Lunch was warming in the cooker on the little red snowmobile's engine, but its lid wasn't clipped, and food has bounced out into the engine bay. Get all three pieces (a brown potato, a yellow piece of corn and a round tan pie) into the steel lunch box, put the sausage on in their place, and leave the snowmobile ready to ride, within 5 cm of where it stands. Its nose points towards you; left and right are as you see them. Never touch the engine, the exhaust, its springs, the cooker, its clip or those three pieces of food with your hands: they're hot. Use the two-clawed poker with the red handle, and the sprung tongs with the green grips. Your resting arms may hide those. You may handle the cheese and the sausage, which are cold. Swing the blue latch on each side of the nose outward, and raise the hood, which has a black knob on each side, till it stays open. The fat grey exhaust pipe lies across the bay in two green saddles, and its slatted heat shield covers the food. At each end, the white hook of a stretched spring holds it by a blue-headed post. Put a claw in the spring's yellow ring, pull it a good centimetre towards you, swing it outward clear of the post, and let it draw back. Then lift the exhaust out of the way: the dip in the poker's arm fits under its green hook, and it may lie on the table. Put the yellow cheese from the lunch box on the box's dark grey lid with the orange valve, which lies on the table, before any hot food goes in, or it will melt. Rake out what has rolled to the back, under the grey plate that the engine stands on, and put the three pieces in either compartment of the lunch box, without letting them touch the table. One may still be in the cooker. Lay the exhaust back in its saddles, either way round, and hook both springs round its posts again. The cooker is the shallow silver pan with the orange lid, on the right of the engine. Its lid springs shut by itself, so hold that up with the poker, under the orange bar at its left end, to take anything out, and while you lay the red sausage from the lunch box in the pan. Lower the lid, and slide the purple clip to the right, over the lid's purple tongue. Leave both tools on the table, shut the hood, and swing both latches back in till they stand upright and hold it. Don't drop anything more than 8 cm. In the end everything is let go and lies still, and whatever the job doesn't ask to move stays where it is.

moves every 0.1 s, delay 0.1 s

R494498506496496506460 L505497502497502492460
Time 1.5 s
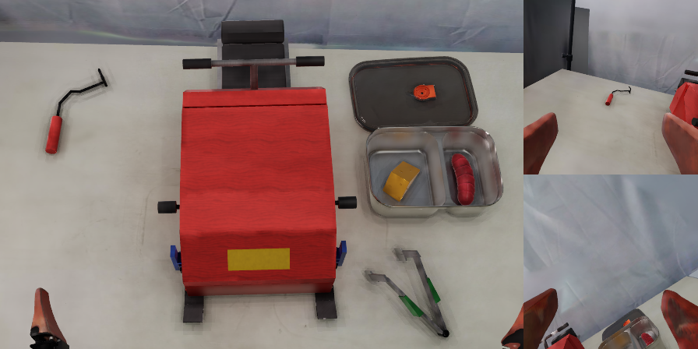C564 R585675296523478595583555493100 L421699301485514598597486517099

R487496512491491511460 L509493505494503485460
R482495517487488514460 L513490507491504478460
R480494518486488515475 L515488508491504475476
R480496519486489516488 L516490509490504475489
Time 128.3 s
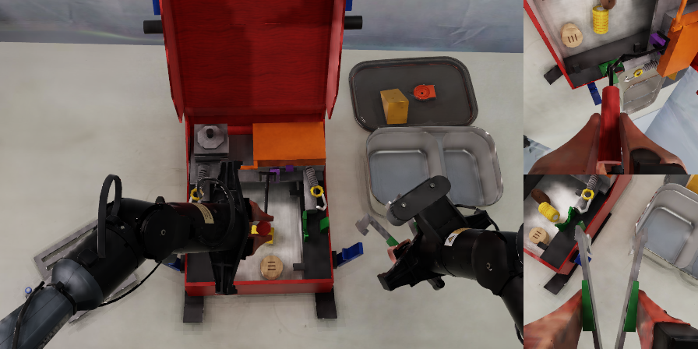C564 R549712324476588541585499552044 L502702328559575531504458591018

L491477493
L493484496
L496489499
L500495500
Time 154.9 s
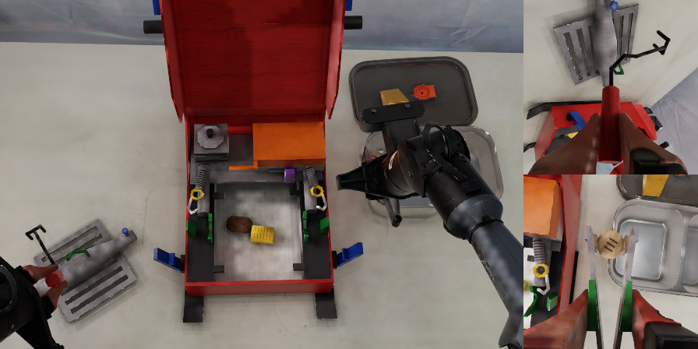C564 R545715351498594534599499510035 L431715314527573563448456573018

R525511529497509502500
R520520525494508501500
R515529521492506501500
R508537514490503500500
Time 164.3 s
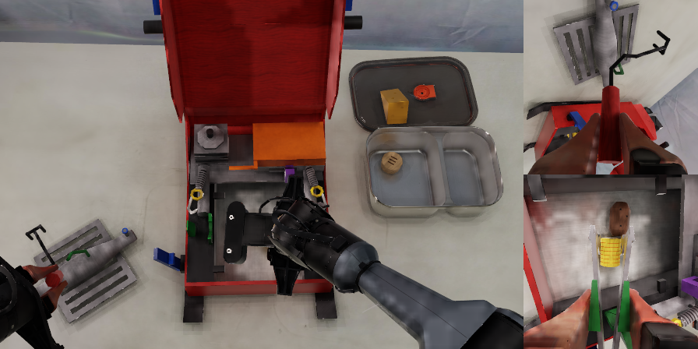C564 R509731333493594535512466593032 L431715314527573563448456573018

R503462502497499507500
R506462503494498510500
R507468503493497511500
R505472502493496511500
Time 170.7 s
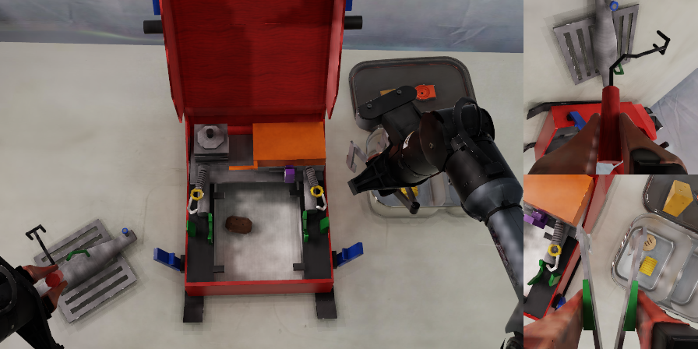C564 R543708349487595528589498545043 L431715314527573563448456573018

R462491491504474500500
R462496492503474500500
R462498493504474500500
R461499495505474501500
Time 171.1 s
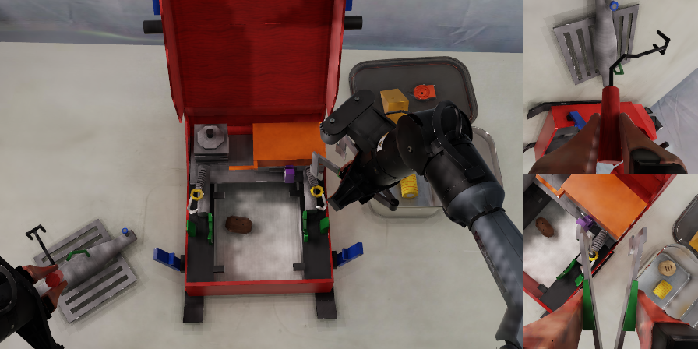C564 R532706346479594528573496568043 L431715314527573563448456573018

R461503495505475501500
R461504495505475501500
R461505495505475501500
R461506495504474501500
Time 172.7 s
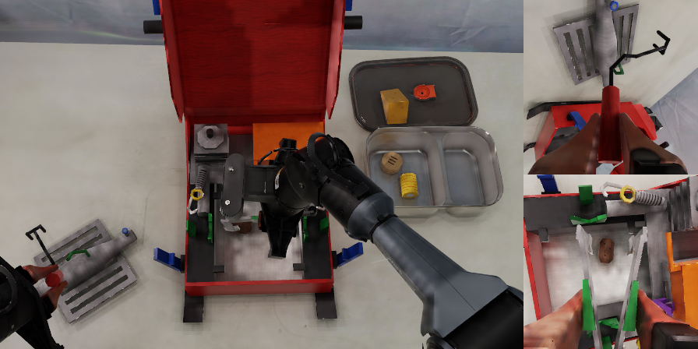C564 R502721339475595520512483598043 L431715314527573563448456573018

R499514499500501496500
R499511500501500497500
R500508500
R501504501
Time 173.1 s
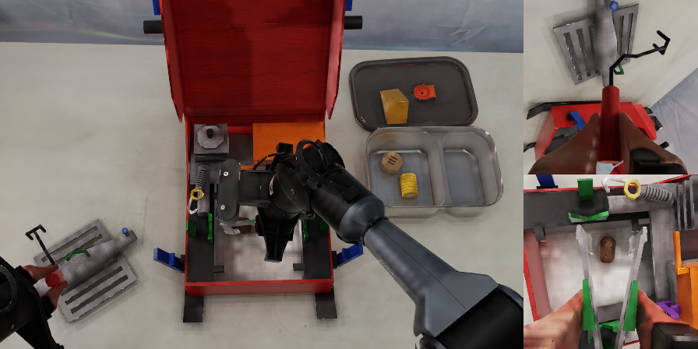C564 R502723339477595521512482597043 L431715314527573563448456573018

R502501501500501499500
R502501501
R502501501
R502501501
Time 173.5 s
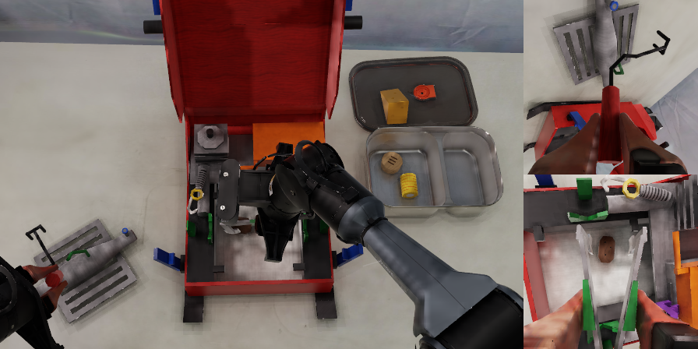C564 R502724339478595521513481597043 L431715314527573563448456573018

R502502501
R502501501
R502501501
R502501501
R502501501
R502502501
R502501501
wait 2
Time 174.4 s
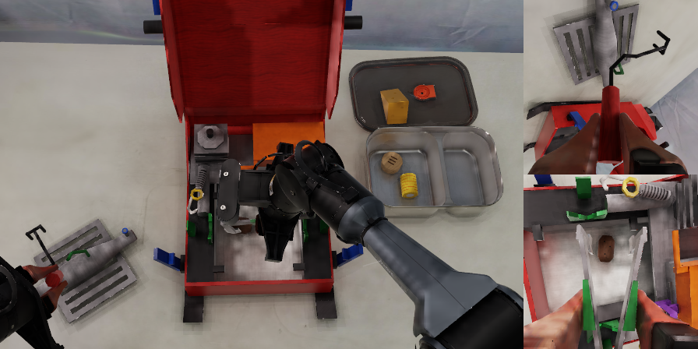C564 R502724340478595521513481597043 L431715314527573563448456573018

hold
R500504500500500498500
R500507499499501496500
R498519498499500497500
R496529496499499499500
R496531496
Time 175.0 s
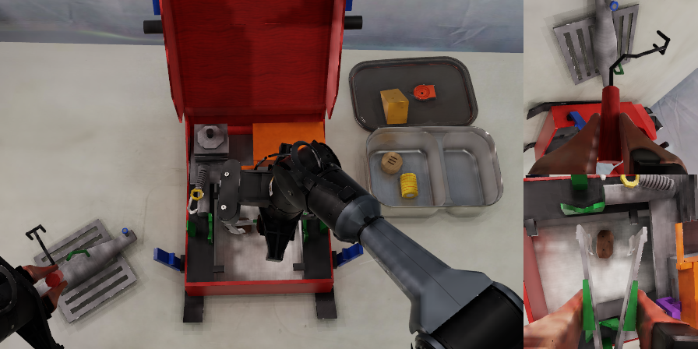C564 R503726340481596521514481597043 L431715314527573563448456573018

R496529496
R497518497
R496510497
R497505497
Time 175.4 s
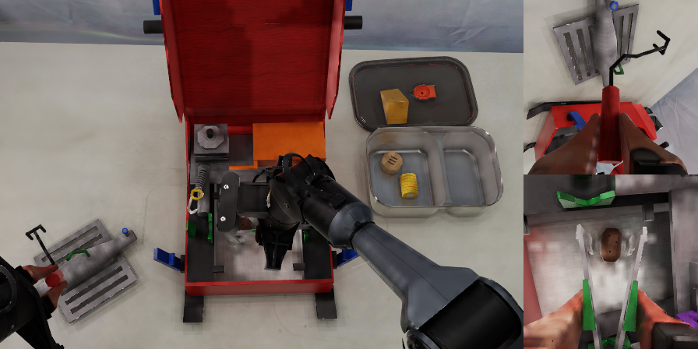C564 R503733340482596521513481597043 L431715314527573563448456573018

R497504497
R497504496
R497504497
R497504496499499500494
R497504496499499500494
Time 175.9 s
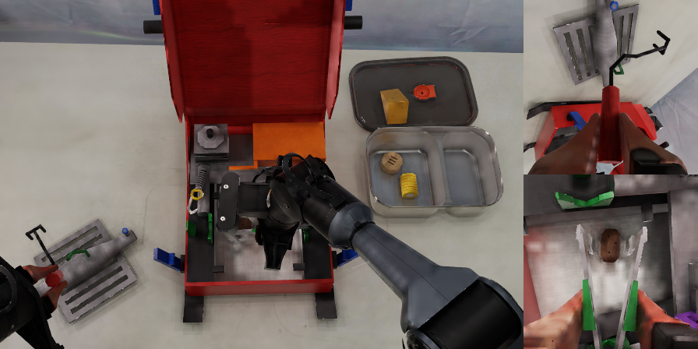C564 R503734340481596521513481597042 L431715314527573563448456573018

R497504497499499501489
R497504497499499501489
R497504497499499501489
R498504497499499500489
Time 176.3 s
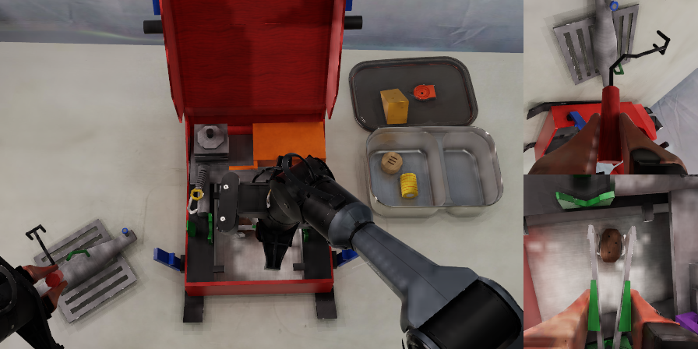C564 R503734340481596521513481597033 L431715314527573563448456573018

R497503497499499500489
R497504497499499500494
R497504497499499501494
R498489498500499501494
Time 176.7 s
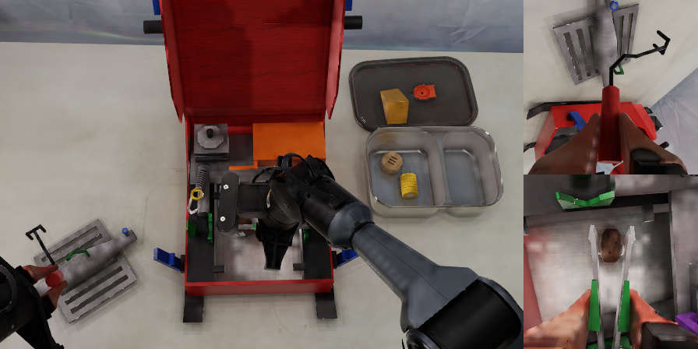C564 R503734340481596521513481597032 L431715314527573563448456573018

R498474500501500500505
R500461501500499503500
R502451502500499507500
R505454503499498511500
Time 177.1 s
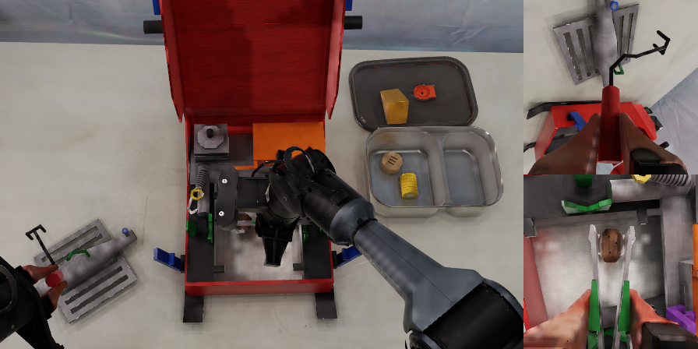C564 R503727340481596520513482597032 L431715314527573563448456573018

R505460501497497514500
R502470500497497513500
R500476499498497511500
R498484498499498507500
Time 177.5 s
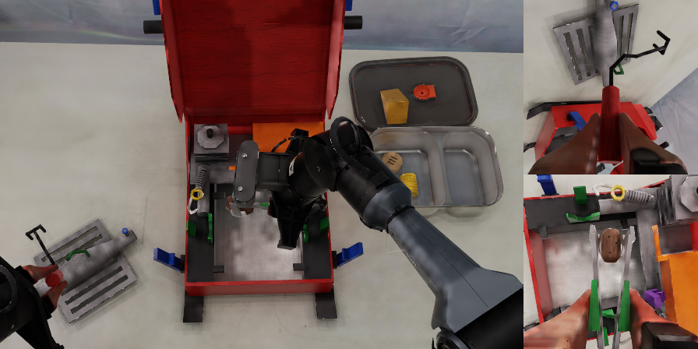C564 R505716341469594518515486598032 L431715314527573563448456573018

R497489498500498505500
R497495498500499502500
R498499499
R498499499
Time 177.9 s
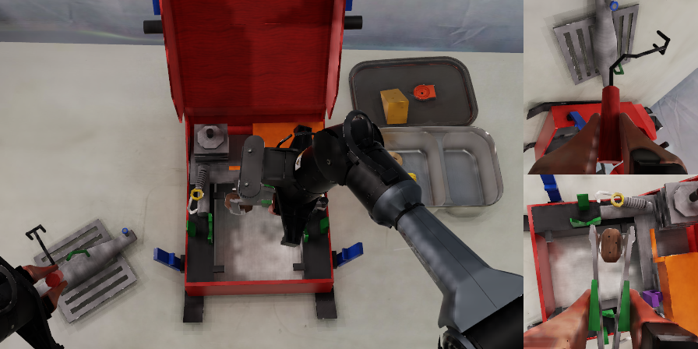C564 R505714341466593517514488598032 L431715314527573563448456573018

R498499499
R498499499
R498499499
R498499499
R499499499
hold
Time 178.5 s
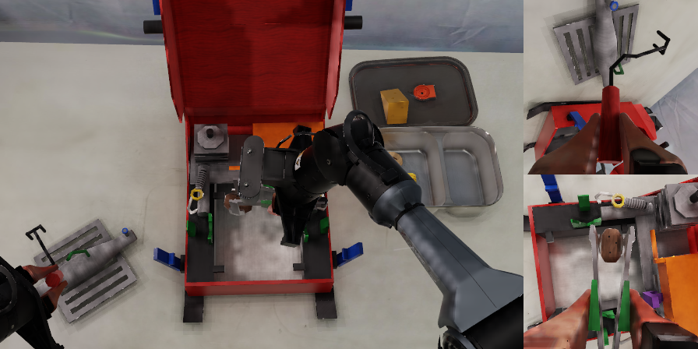C564 R505715341466592516514488598032 L431715314527573563448456573018

hold
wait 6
R509488500499504503500 L500506498
R517476500498508507500 L500511497499500499490
R518474500498508508500 L500513496
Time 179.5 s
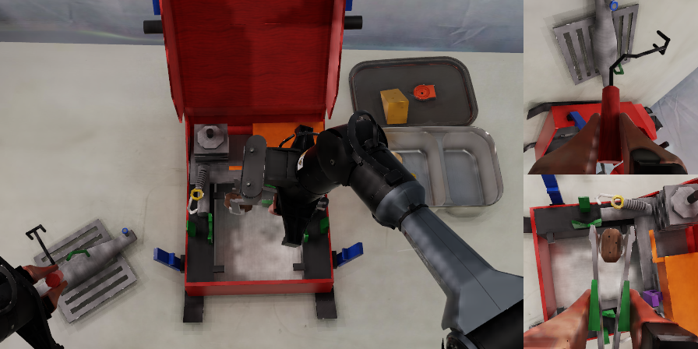C564 R507711341463591518518488598032 L431716314527573562449456574018

R526482504499512504500 L501514496
R533492507499515501500 L501515497
R530498506498514499500 L499512498
R534499509498517499500 L498508499
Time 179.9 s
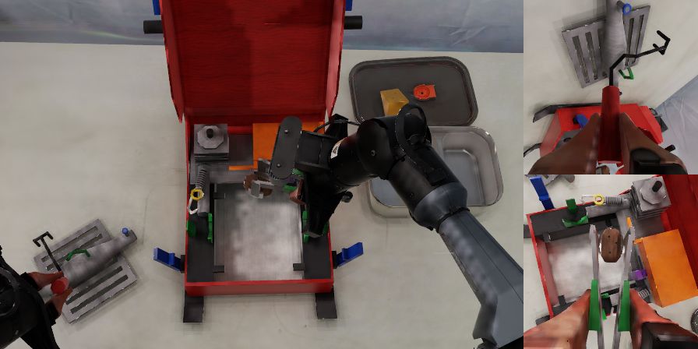C564 R514706342461589522529489595032 L432719313529573561449458575018

R538498509498519499500 L498504500
R529498507498515499500 L498504500
R532498508498516499500 L505502505
R536498509498518499500 L511499511500500501490
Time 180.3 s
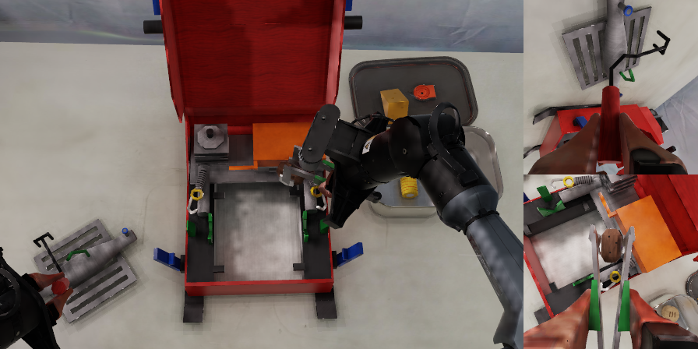C564 R524705345465590527546491589032 L432720313529573562449457575018

R529499506498515499500 L509499510
R533500507498516499500 L509499511
R537502508498518499500 L512500512
R529502507498515499500 L509500510
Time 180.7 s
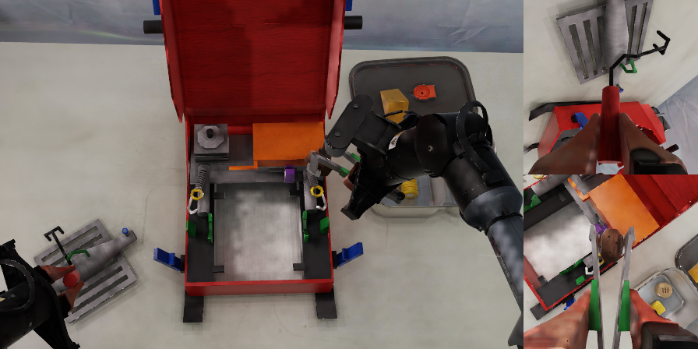C564 R534704347470590530560494580032 L436720316529573561449458575018

R532503508498516499500 L503500507
R536504508498518499500 L499500503
R529503507498515499500 L498500502
R532507507497516498500 L499494501
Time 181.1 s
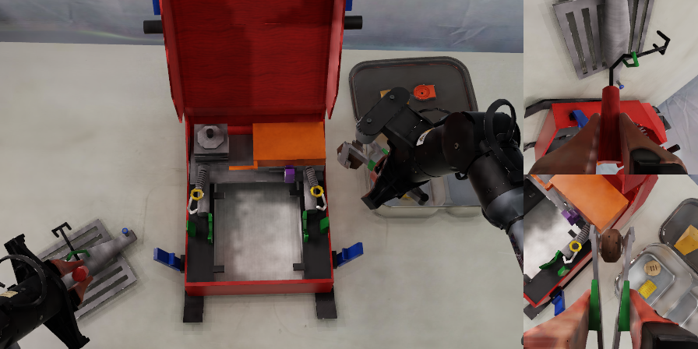C564 R544705349475591533574496567032 L438720318529574561448458575018

R535512508497517498500 L500488500502500501490
R530512507497515499500 L501489500
R534514508497516499500 L500487499
R537515509496518499500 L499484499501500501490
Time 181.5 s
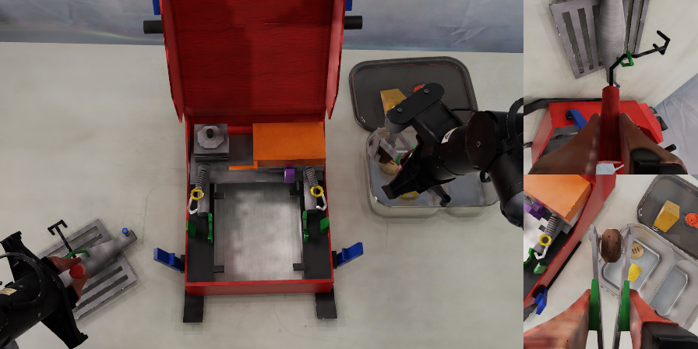C564 R553706351481592535584497554032 L437718318528574562448458574018

R530514507497515498500 L499487498
R533516507496516498500 L498484498
R536517508496518499500 L499480498
R530515506497515499500 L499481500
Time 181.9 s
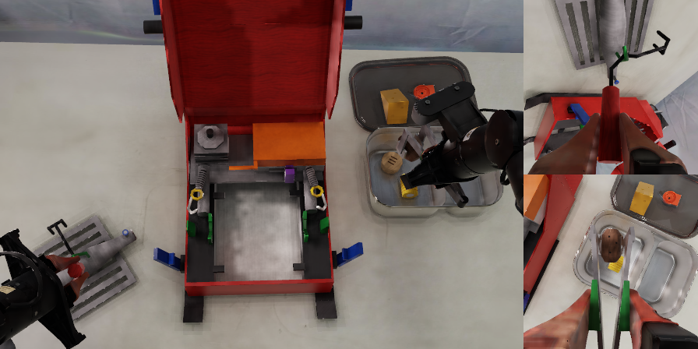C564 R563709353487593535592498539032 L438714317529574561448459575018

R534514509498516499500 L498474499
R537513512498518499500 L498466499
R531511511498515499500 L498469499
R532514511498515498500 L498468498
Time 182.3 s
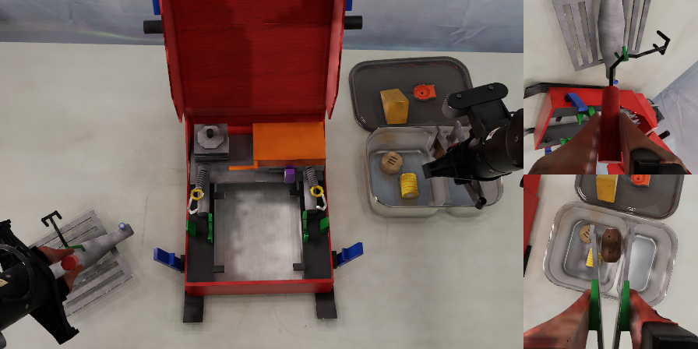C564 R573713355493594534598500521032 L438707318529574561448459575018

R534515512498516498500 L498465498500499501490
R530514511498515498500 L499469498
R526522510496512498500 L499471498
R520530510494509498500 L499473497
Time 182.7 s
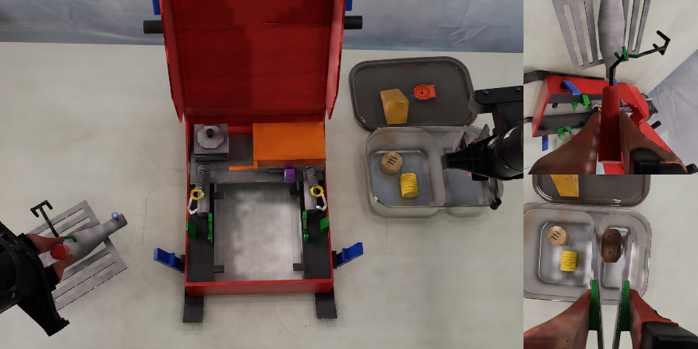C564 R582718357499595532600499505032 L437697318528575560448459575018

R511538510493505499500 L499475498
R503541509492502499500 L499479499500499501490
R499536505494499499500 L499486499
R496529502496499500500 L499492499
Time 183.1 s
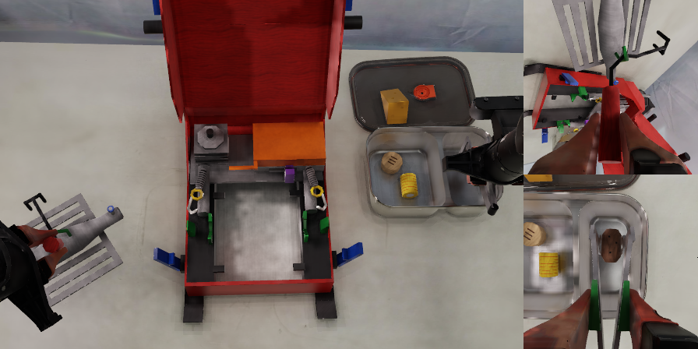C564 R585730359500597524600500499032 L437690318528575560448459575018

R497518501 L501496500502501501490
R498511500 L503496501504502501490
R498507499 L503496501503502501490
R498506499 L502496501503501500490
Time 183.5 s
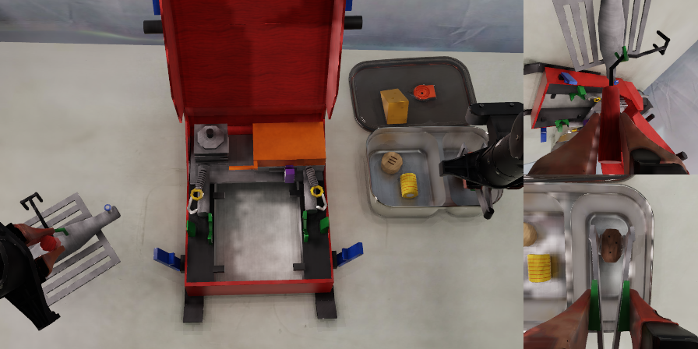C564 R586734359500597523600500499032 L437689318527575560448459575018

R497506499498499499514 L502496501
R497506499498499499508 L501496501
R498506499 L501497501
R498506499 L501497501
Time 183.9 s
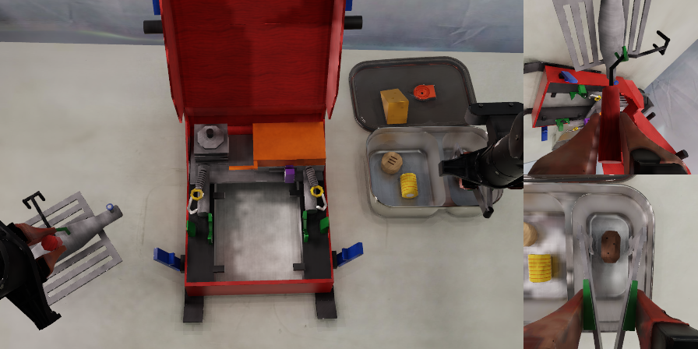C564 R585734359500597523600500499042 L437689318528575560448459575018

R498506499 L501497501
R498506499 L501497501
R500491497500500499500 L500497501
R502478495503500499500 L500497501
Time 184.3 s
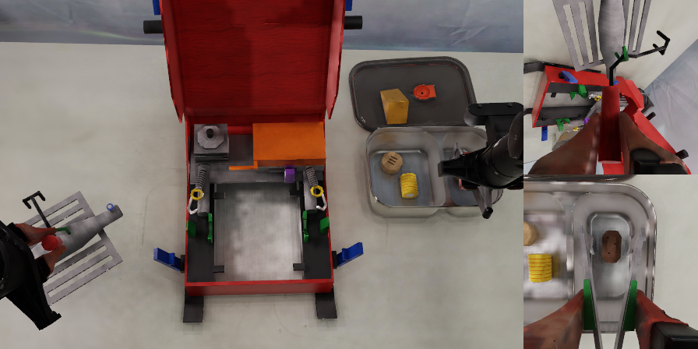C564 R585734359500597522600500500042 L437689318528575560448459575018

R504470494504500500500 L500497501
R503474494503500500500 L501497501
R503478494502500500500 L501497501
R502481495502500500500 L500497501
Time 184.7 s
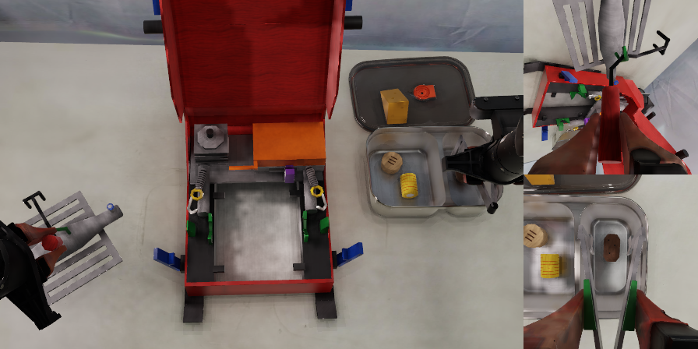C564 R585727359500596527600500500042 L437689318528575560448459575018

R502481495 L500497501
R502484496502500500500 L500497501
R502486496 L500497501
R502487497502500500500 L500497501
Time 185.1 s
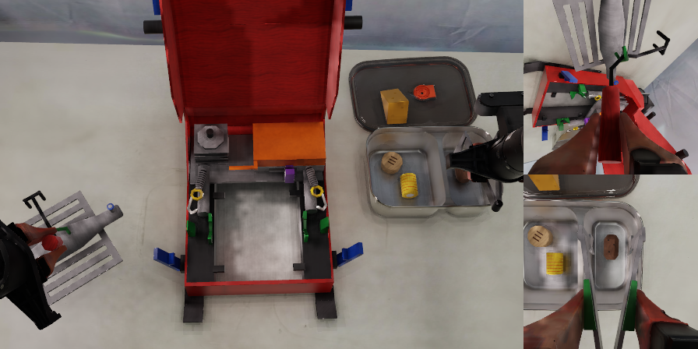C564 R585722358501596529600499500042 L437689318528575560448459575018

R502488497 L500497501
R502487497502500500500 L500498501
R502491497
R501493498
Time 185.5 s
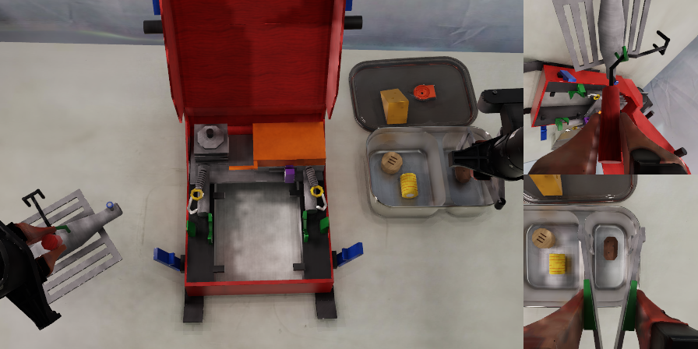C564 R585719358501595531600499500042 L437689318528574561448458574018

R502496500
R503497501501501499500
R503497501
R502497501
R502497501
R502497501
R502497501
R502497501
R502497501
R502497501
R502497501
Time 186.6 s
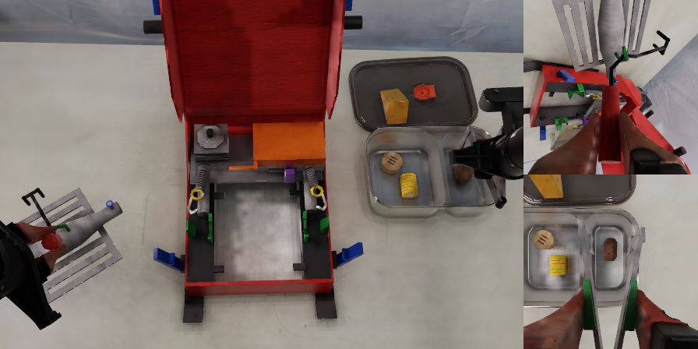C564 R585719358501595531600499499042 L437689318528574562448458574018

R501498501
R501498501
R501498501
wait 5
R497494487506501499500 L511498499500504501490
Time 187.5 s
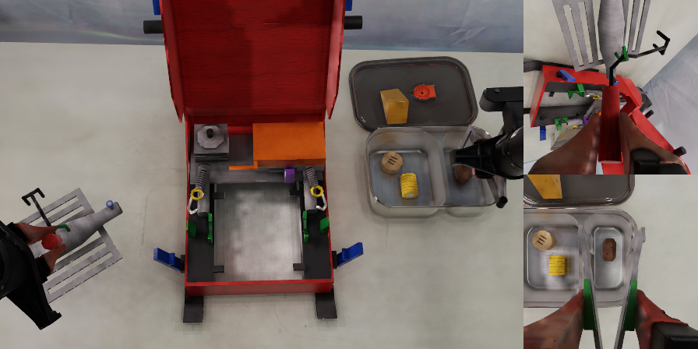C564 R586719358502595532600499499042 L437689318528574562448458574018

R494489474512502498500 L523496499500507501490
R493489471513503498500 L523496500499507501490
R492495468514503498500 L524494500500506501490
R492500465515503499500 L526493501500507501490
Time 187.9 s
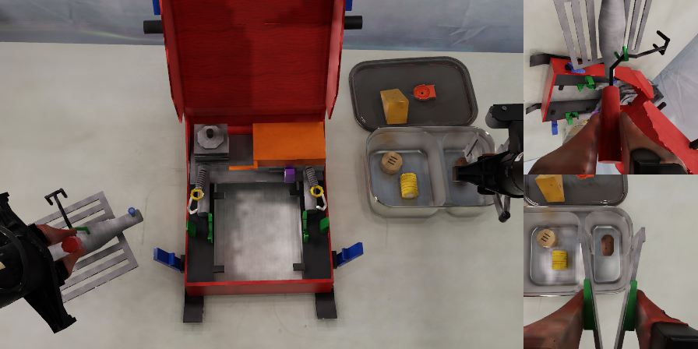C564 R585714351505590543600497496042 L445688317533574559455458579018

R493504466514502499500 L524494502500507501490
R494514468512501500500 L524495503500507500490
R494523471511501500500 L525497504500507500490
R494529470511501500500 L527497505500507501490
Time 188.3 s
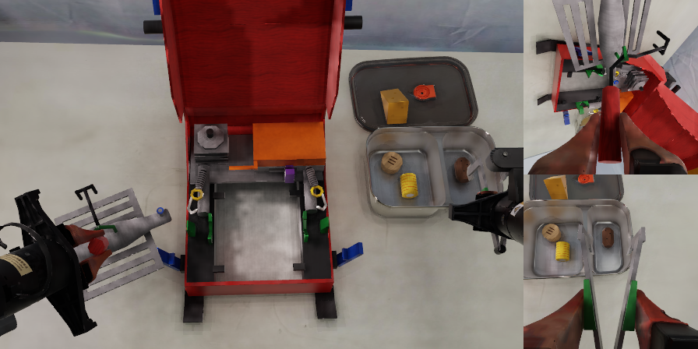C564 R583716340508582556600496492042 L454686316539573556463457582018

R493529468511501501500 L528498507500507501490
R494526466511500501500 L528498508500507501490
R494524466510500501500 L528498508500507501490
R495528468509500501500 L533499510500508501490
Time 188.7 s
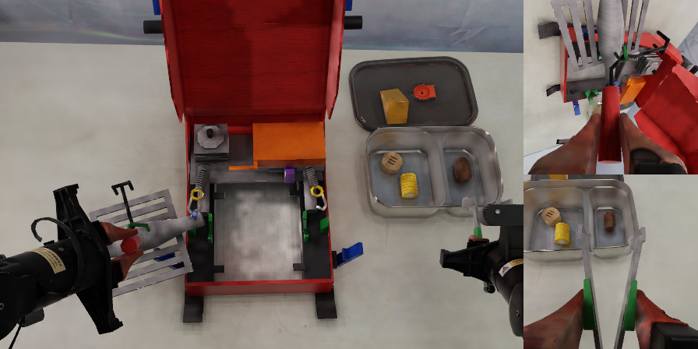C564 R581724329509575565599496490042 L464685316544573552471457585018

R496532470507500501500 L537500511500509501490
R496525479505500501500 L528499510500507501490
R496525490 L529500511500507501490
R498529498 L534500512500508501490
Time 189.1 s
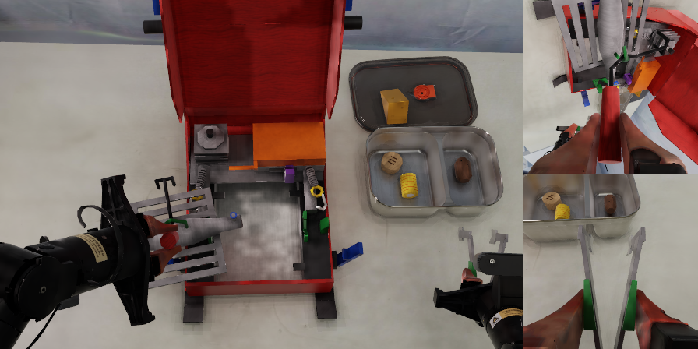C564 R580732320509569571599498489042 L475686318549574546480457588018

R499525500 L527501510501506501490
R499524498 L530500510501507500490
R499525496 L534500510500508500490
R500522495 L530500509500507500490
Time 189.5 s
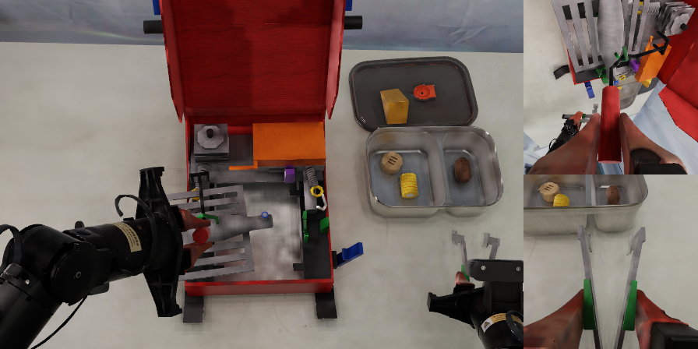C564 R580739321509568572600498490042 L485686319553574542489457590018

R500519494 L530502510500507500490
R500518494 L532504511501506500490
R500515494 L527512513500503501490
R501510494 L519520514499499502490
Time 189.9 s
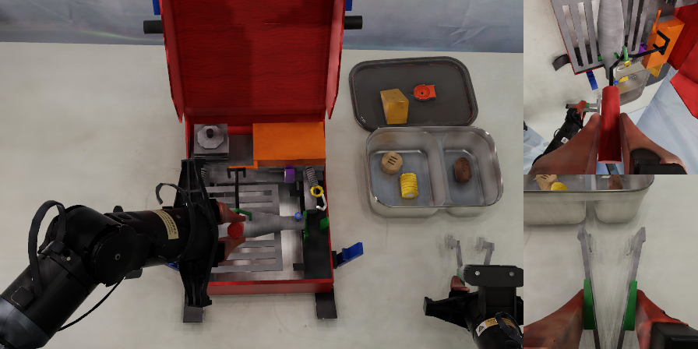C564 R580744321508568573600497491042 L495687321556574537496457590018

R501507494 L508516511499497502490
R501507493497501501500 L503510508
R500507493497501501500 L500502506501499500490
R500507493497501501500 L500498505
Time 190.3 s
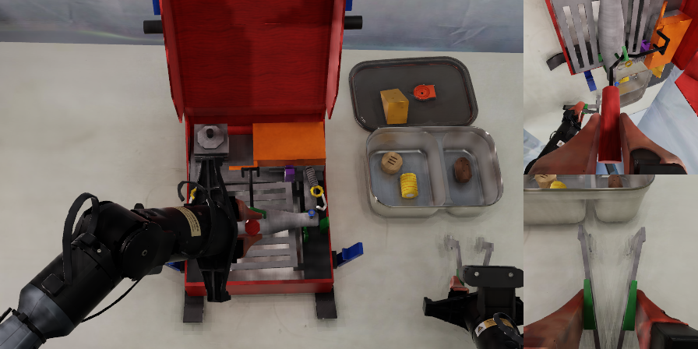C564 R580744322508568573600498491042 L499690323556574538495458591018

R500507493497500500525 L500498504
R500507493497500500525 L500499503
R500507493497500500514 L500500503
R500507493497500500500 L500500503
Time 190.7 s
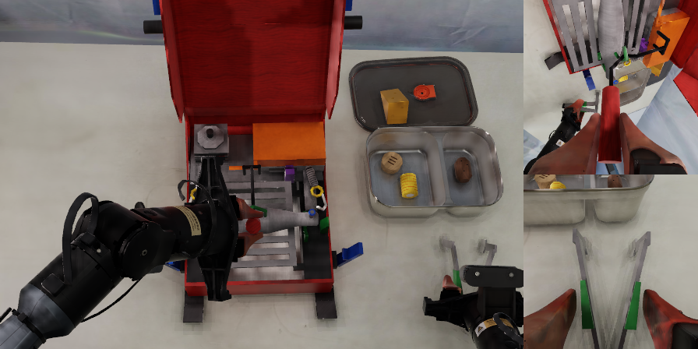C564 R580744322508568573600498490065 L499690324556574538495457590018

R500507493497500500500 L500500503
R500507493497500500500 L500500503
R500506494 L500501503
R500491488 L500501502
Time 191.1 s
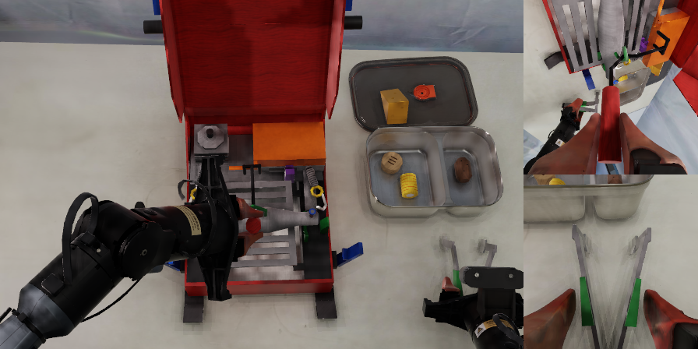C564 R580745321508569572600498490065 L499689324556573538495457590018

R501476484499501499500 L499502502
R501479485 L499502502
R501477491 L499502502
R501470498499501500500 L499502502
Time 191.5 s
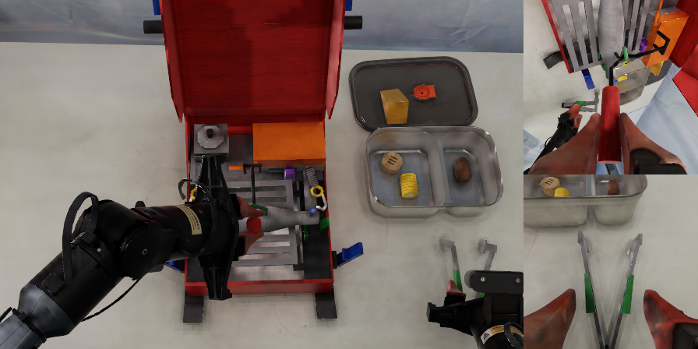C564 R580739317509568572599498490065 L499689324556573538495457590018

R501461503 L499502502
R501467505 L499501501
R501471500
R501474496
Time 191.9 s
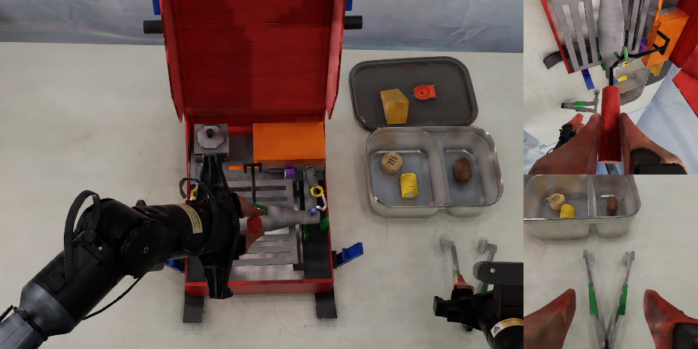C564 R580729317509569572599498490065 L499689324556573538495457590018

R501475495
R500478496
R500481497
R500486499
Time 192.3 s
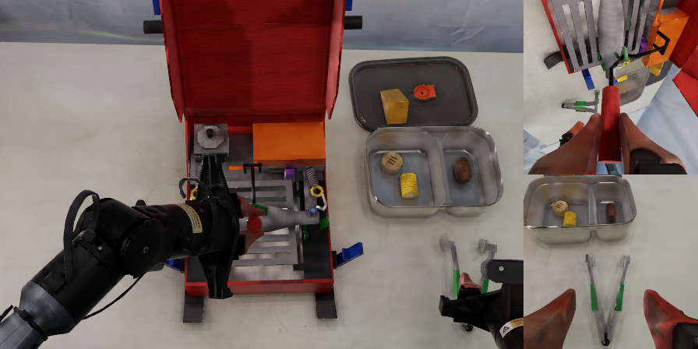C564 R580723316509569572599498490065 L499689324556574538495457590018

R500487500
R500487500
R500486500
R500485500
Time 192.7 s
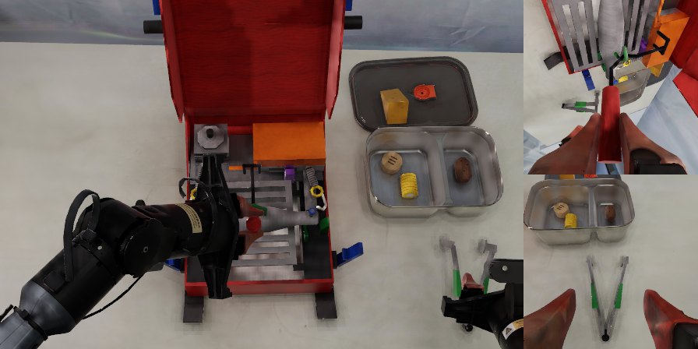C564 R580720315509570571599498489065 L499690324556574538495457590018

R500488501
R500491502
R499495501
R499497501
